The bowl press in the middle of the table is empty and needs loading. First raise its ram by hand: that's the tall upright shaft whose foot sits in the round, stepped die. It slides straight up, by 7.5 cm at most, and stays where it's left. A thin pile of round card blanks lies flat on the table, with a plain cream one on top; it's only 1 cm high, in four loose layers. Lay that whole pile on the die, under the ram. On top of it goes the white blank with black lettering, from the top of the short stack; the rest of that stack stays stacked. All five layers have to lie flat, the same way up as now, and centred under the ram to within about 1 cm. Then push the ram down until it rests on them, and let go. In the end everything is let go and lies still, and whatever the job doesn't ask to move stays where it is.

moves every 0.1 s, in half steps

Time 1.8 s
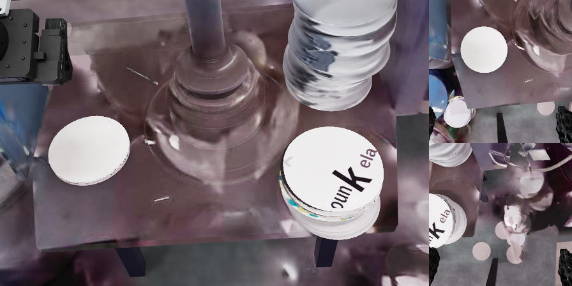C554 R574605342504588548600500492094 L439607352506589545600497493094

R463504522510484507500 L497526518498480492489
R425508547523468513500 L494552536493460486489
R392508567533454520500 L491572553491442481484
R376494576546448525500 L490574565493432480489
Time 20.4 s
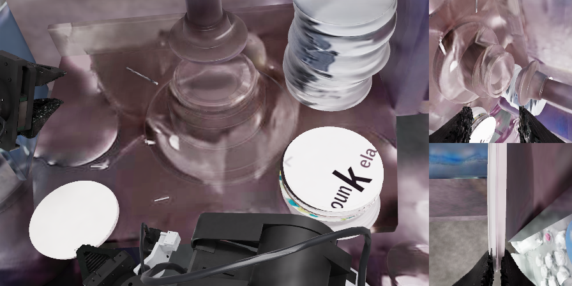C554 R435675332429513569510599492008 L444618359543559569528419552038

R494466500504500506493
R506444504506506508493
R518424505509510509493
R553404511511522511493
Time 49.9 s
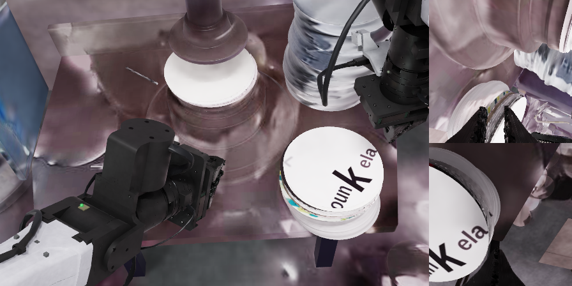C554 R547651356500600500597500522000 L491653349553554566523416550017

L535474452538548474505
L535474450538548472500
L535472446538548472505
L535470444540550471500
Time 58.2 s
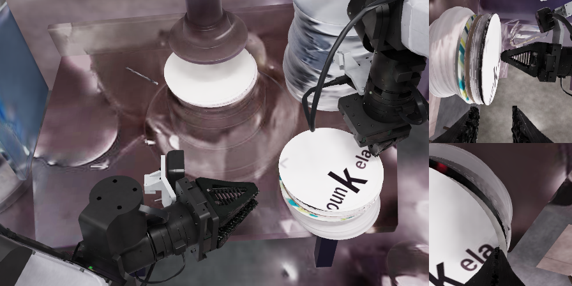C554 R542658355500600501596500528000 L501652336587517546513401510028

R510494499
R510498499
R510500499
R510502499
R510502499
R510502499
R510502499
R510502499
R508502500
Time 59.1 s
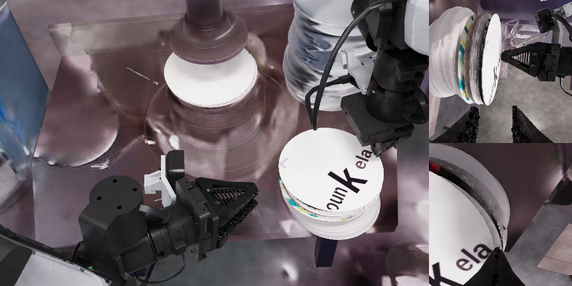C554 R543658355500600501596500526000 L501652336587517546513401510028

R504502498
hold
hold
hold
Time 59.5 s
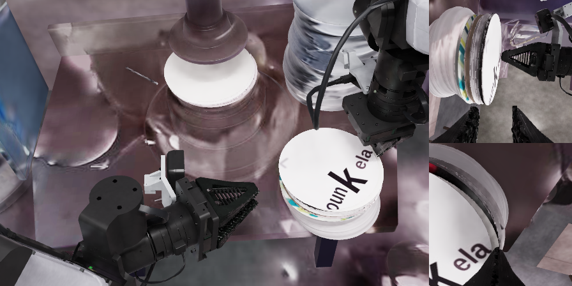C554 R544658355500600501596500527000 L501652336587517546513401510028

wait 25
R492500500
R486500499502498500500
R486500499
R482500499502496500500
R478500497502494500500
R478500497502494500500
R484500499
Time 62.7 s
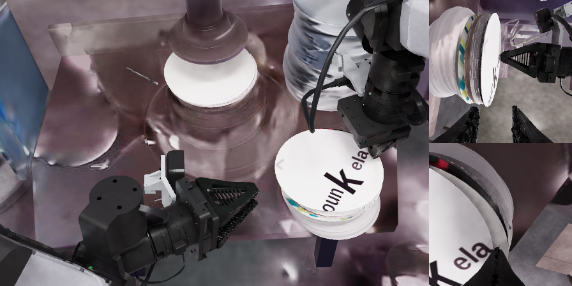C554 R542658355500600500596500529000 L501652336587517546513401510028

R488500499
R490500501
R490500501
R490500501
R492500500
hold
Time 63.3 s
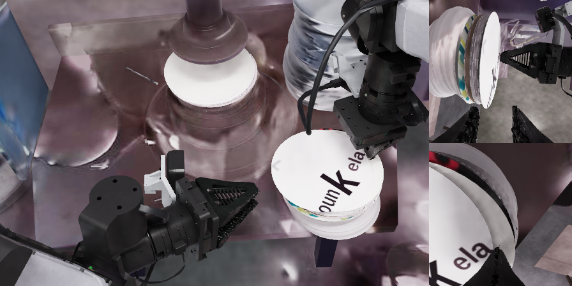C554 R541658354500600500595500530000 L501652336587517546513401510028

hold
hold
hold
R496500500500498500500 L508510503
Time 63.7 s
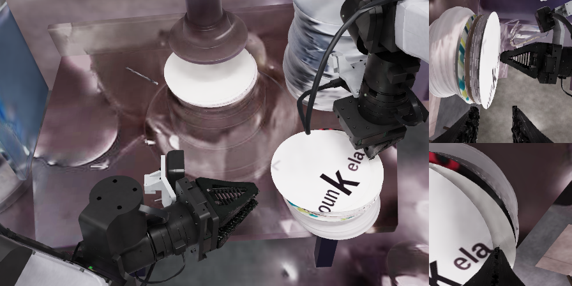C554 R541658354500600500596500530000 L501652336587517546513402511028

R490500499500496500500 L517520509
R486500499502494500500 L523520513
R484500497500494500500 L527502516512500493500
R490500499 L519478519517498491500
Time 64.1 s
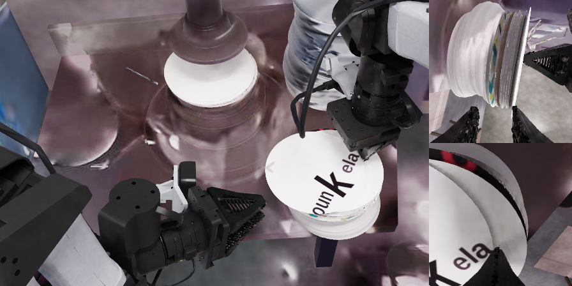C554 R538658354500600500595500532000 L504661336587524543518403517028

R496500500 L519472519517498489500
L519468517515498489500
L517478513511498491500
L515482511510498493500
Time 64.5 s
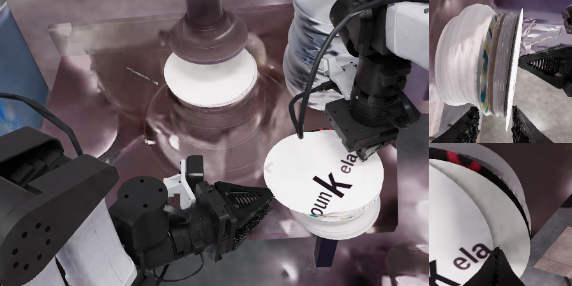C554 R538658354500600500595500533000 L507660339588520544516402513028

L515482511508498494500
L515484511506498496500
L517484509506498496500
L517488509
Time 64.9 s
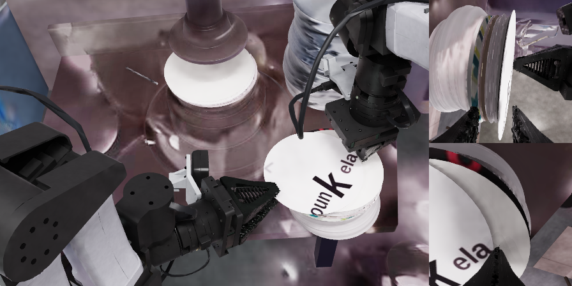C554 R538658354500600500595500533000 L509658340588518544514402511028

L514492507
L508496507
L504496504
L502496502
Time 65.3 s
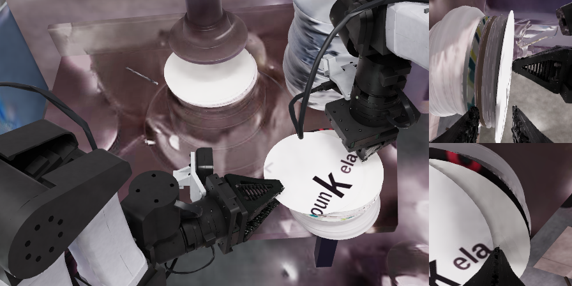C554 R538658354500600500595500533000 L510658341588518545514402510028

L502494502
L502494500
L502494500
L502494502
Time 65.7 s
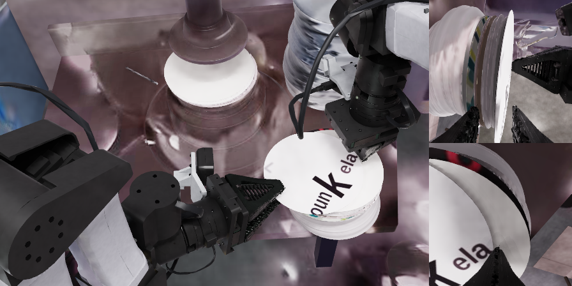C554 R538658354500600500595500533000 L510658341588517545514402511028

L500496502
hold
hold
hold
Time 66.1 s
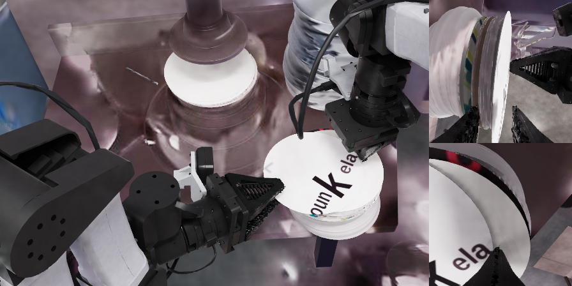C554 R538658354500600500595500533000 L510658341587516546513401510028

hold
hold
hold
R500482502 L498498498500500500472
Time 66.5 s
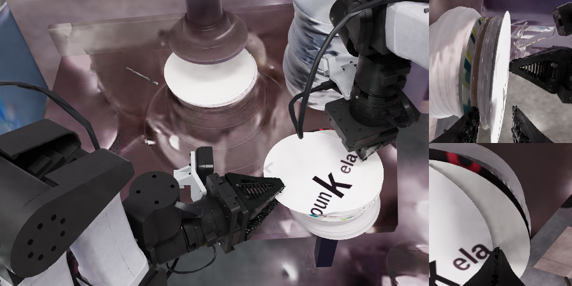C554 R538658354500600500595500533000 L510658341588516546513401510019

R498464502 L496496496500500500472
R496454504510494507514 L496494496500500500491
R496456502519490513510 L494506494494500504500
R494456502527484520517 L494510494492500504500
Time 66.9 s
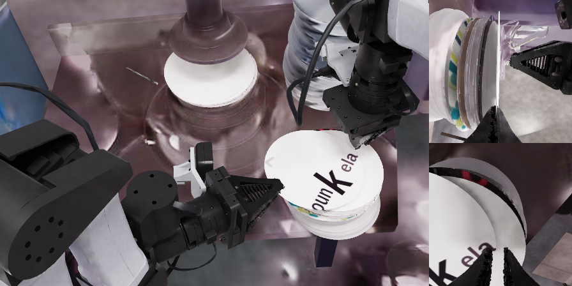C554 R537653357497600505594501535013 L511655341588513546511401506001

R489446511540480526509 L494514494492500506500
R487442521546480529516 L490494495494496502500
R482444529550478529511 L484472493496492498500
R480448533550478531516 L478456493498490494500
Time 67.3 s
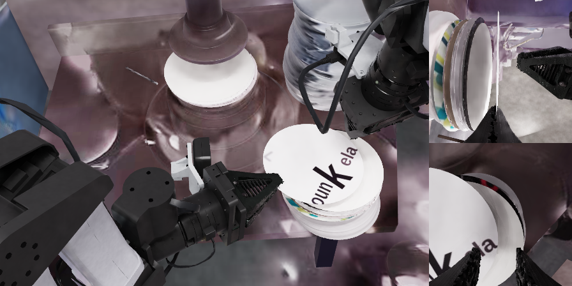C554 R536647358485597521591505542033 L510650342587510548508400505001

R478448537552476531511 L475454492498488494500
R478444539554476531517 L470468500496488496500
R476440540556476533512 L466480508494486496500
R474438540556476531517 L454494529494486498500
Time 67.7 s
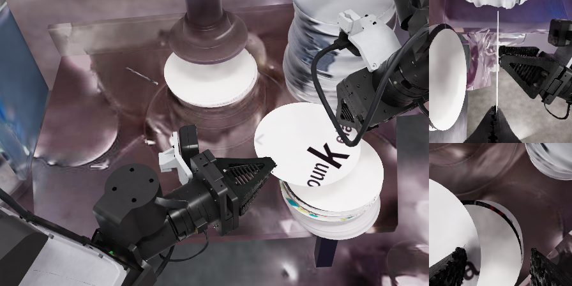C554 R535642362470588537586508550054 L507641342585504553503400502001

R474436540556476531511 L439502550494484500500
R478444533546480523506 L450508541494490500500
R478440531548480523511 L460506539496496500500
R478436529550480525511 L463504542498500500500
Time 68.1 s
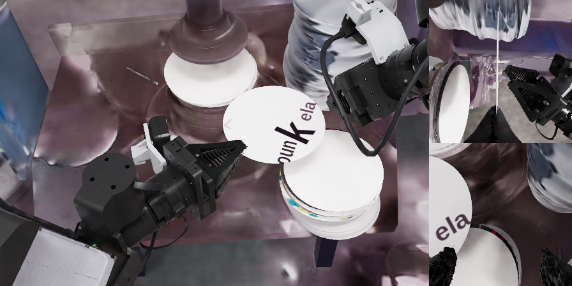C554 R532638366458577548582509557070 L498642351579505561503400505001

R481442523545482521506 L466502540
R484436525550482523511 L465496542502500498500
R480430527552480525511 L463494544504502496500
R483436521547482521506 L466490540506502496500
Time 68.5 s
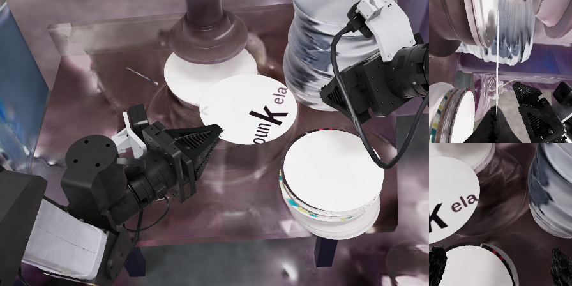C554 R531635369448565555578510562083 L490644360575506566502400507001

R481430523551480521511 L463486542506500496500
R481426523554480523511 L463486542508502498500
R483430519549482519506 L466488538506500498500
R487436511541486513500 L468492536506500498500
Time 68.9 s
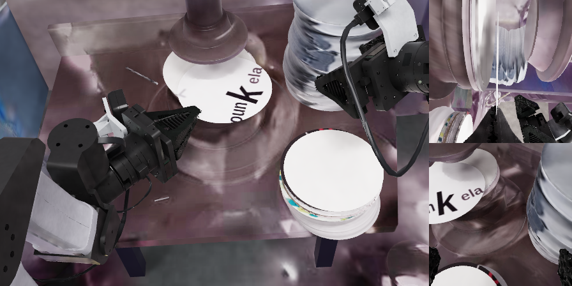C554 R530631373440552560573507568093 L483643368572505569500400506001

R488444505533490508500 L476492528506502498500
R492454499524492506500 L474492530
R496462496520494505500 L476490528506502498500
R496464494520494505500 L485490515506504500500
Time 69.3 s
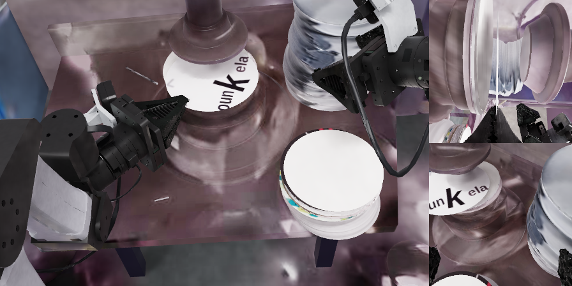C554 R529629373437548561572506569093 L479643373571503571499400505001

R498466494520496503500 L489494511
R498470496516496503500 L489496509502506500500
R498476500512498501500 L487498513
R500488502506498500500 L487500511
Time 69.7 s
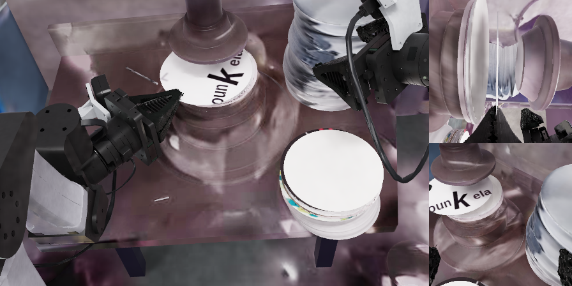C554 R528624373435543563571501571093 L477642375571502571499400504001

L489504511
L487504511
L489504509
L492504504
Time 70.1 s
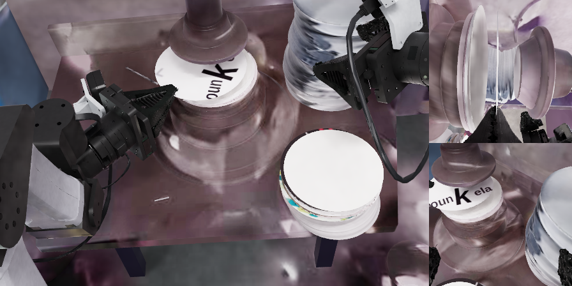C554 R528624373435542563570501571093 L476641377571502571499400503001

L498506498
L500506498
L498506498
L498506500
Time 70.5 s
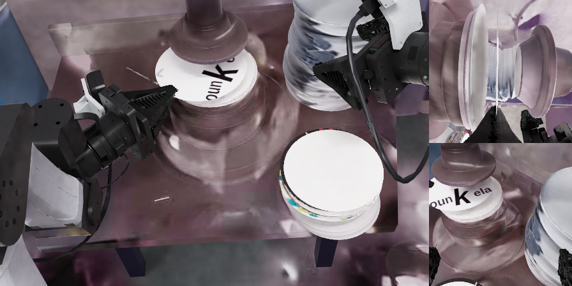C554 R528624373435542563570500571093 L475642377572502570499400504001

L498504500
hold
hold
hold
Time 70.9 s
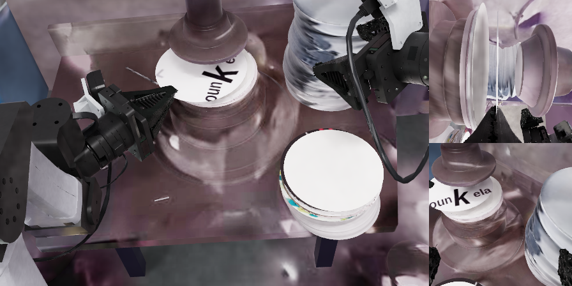C554 R528624373435542563570500571093 L475642376573502569499400504001

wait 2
L494506496
L488508493
L489512491
L493516490
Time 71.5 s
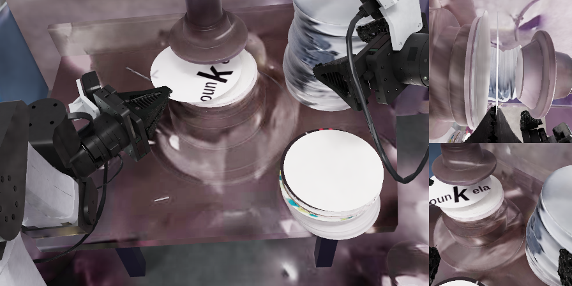C554 R528625372435543563570501571093 L474643377572503569499400505001

L499518488
L501516488
L501508488504500500533
L501504488504500500533
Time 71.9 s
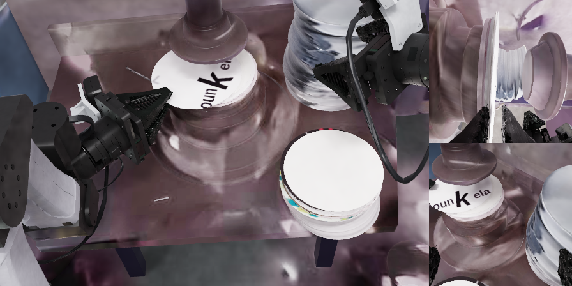C554 R528625372435543563570501571093 L473645377572503569499400506023

L501502488504500500519
L501502488
L501504488
L501504486
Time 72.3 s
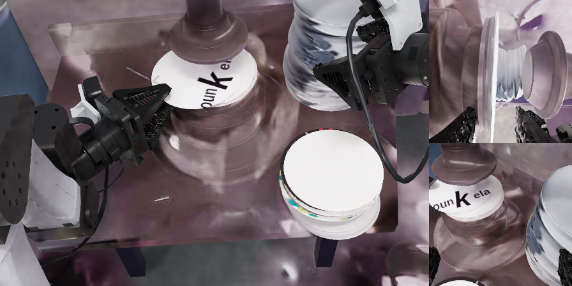C554 R528624373435543563570501571093 L473645376572502569499400505033

L486502475
L476498467
L474496470
L482488473499502508500
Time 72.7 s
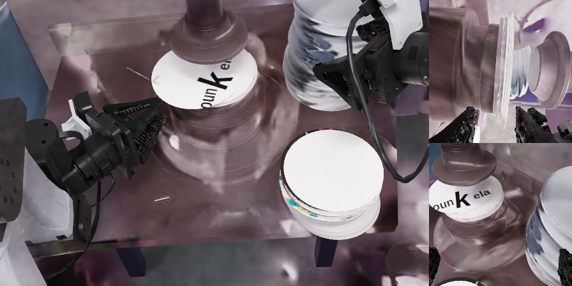C554 R528624373435543563570501571093 L469648373571504570498400508033

L490482475495504516500
L495486478484502525492
L497506482470502532492
L497528490456500537491
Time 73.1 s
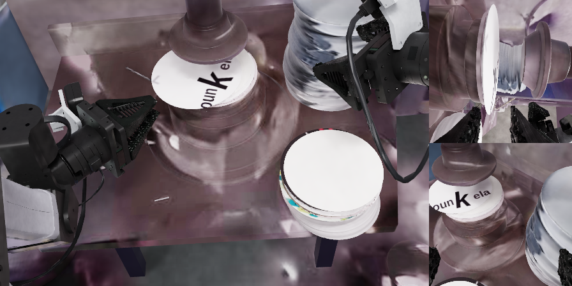C554 R528624373435543563570501571093 L468642370571513569509401509024

L496536494450498539495
L495544488448496541493
L497548480446496541495
L498544474449498543492
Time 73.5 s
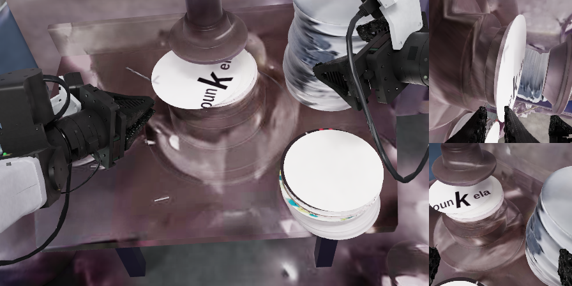C554 R528624373435543563570501571093 L467645371566538565525408529015

L498534472451498545494
L494524472453498547494
L494520470455498547500
L492522470455498547492
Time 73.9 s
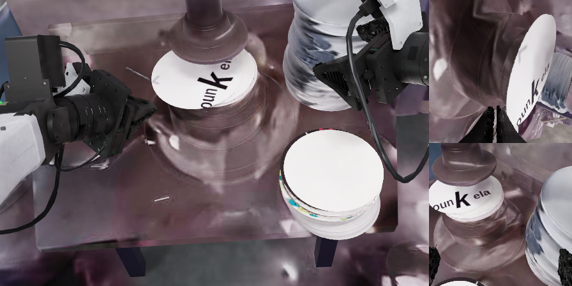C554 R528624373435543563570501571093 L468645371556561556541421545003

L490530469451498547495
L492534470458498537500
L494528472470498528500
L497522476479500519500
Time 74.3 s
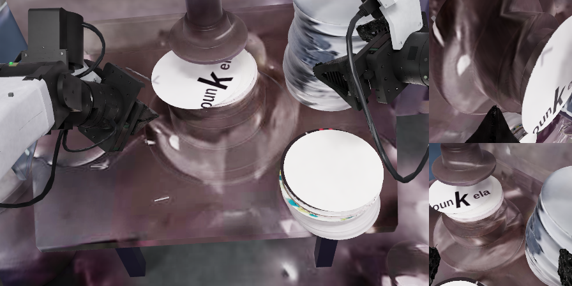C554 R528624373435543563570501571093 L468648370546576546551435556000

L503510488487500513500
L506500498493500510500
L506496496495500508500
L504496494494500506500
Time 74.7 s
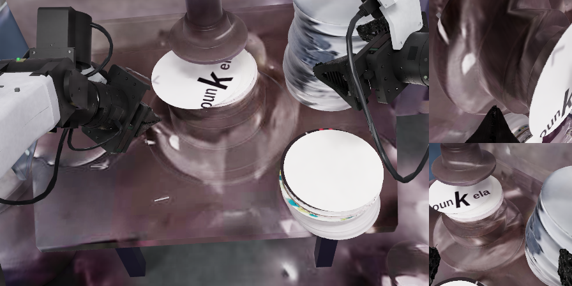C554 R528624373435543563570501571093 L469650370545578544553437557000

L502496494494500506500
L502496494494500506500
L502494494494500506500
L501494492494500506500
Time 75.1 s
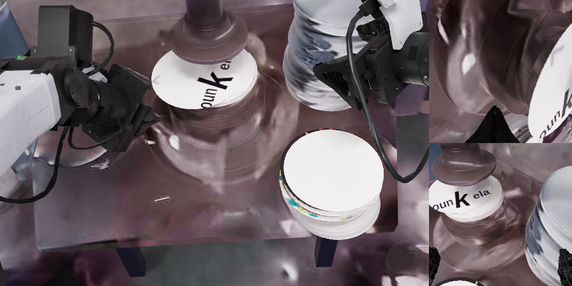C554 R528624373435543563570501571093 L469649370544578544553438558000

L500496492494500504500
L498502492494500502500
L498504492
L500502496
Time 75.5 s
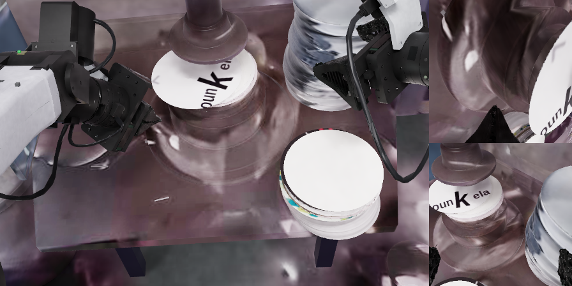C554 R528624373435543563570501571093 L469649369543580542554440559000

hold
hold
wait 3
L501498514502510500500
L500496524502520500500
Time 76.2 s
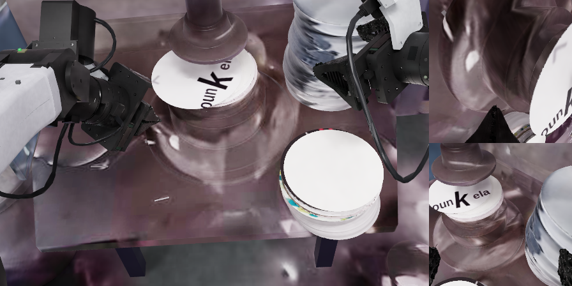C554 R528624373435543563570501571093 L469649370543581541555441559000

L498496532502528500500
L500496526502534498500
L501496520500532496500
L505496514500532496500
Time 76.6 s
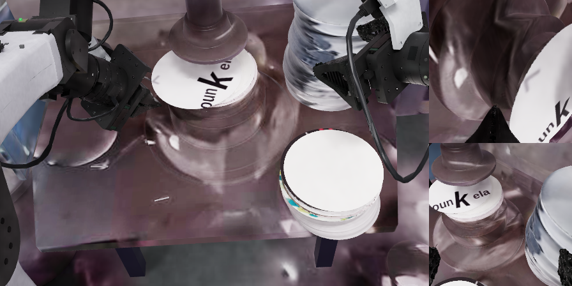C554 R528624373435543563570501571093 L468649376546581536564442550000

L510498505500524496500
L514500501498516494500
L516500497498510494500
L518500499498506494500
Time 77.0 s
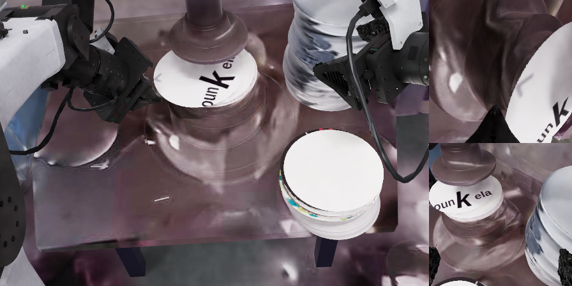C554 R528624373435543563570501571093 L469649378548581533567442547000

L518500501500504494500
L522500503498504494500
L522500505500504494500
L521498509500502494500
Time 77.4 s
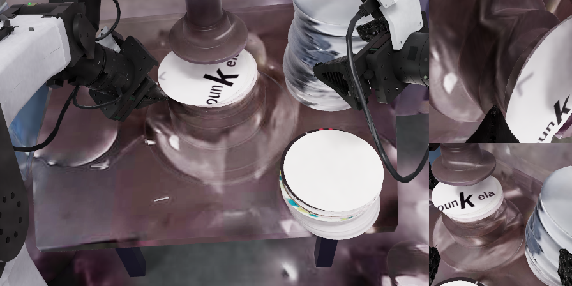C554 R528624373435543563570501571093 L471649379549581532567442545000

L520498507500502494500
L521496511
L517498509
L512498505
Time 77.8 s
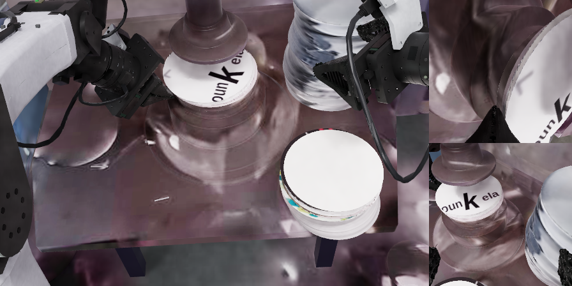C554 R528624373435543563570501571093 L473649379549581531568442545000

L508498503
L506498504
L506498504
L506498504
L506498504
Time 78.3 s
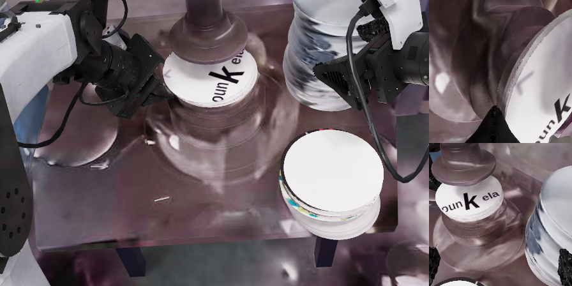C554 R528624373435543563570501571093 L473649380549581531567442546000

L506498504
L506498504
L504500502
hold
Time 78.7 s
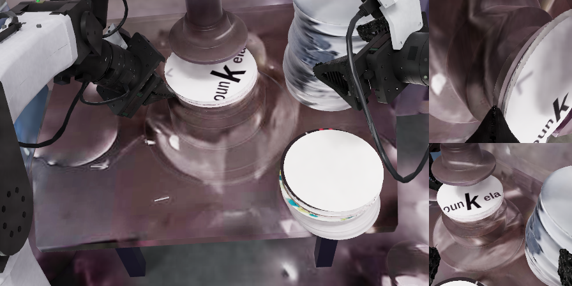C554 R528624373435543563570501571093 L474649380551580531566440545000

hold
hold
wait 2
R461472516506488508500 L483502487
R422440531511474515500 L467500478
